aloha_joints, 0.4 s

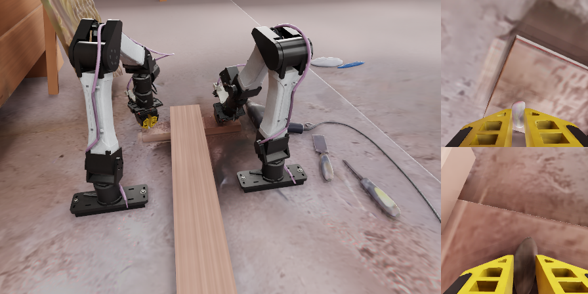R joints 13 84 29 5 -1 0, 327 -149 43, 62 16 -77, 25 -97 -1, 17. L joints -20 106 70 -52 -3 -45, 317 122 53, 6 2 -100, 43 -90 0, 9. Camera -666 57 632, 80 -16 -58, -20 -98 0
[-0.346, 1.843, 1.224, -0.909, -0.045, -0.794, 0.09, 0.233, 1.470, 0.511, 0.089, -0.017, -0.007, 0.18]

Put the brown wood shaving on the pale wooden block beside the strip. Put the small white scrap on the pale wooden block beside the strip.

[-0.346, 1.860, 1.205, -0.888, -0.032, -0.791, 0.06, 0.229, 1.484, 0.489, 0.140, -0.061, -0.021, 0.14]
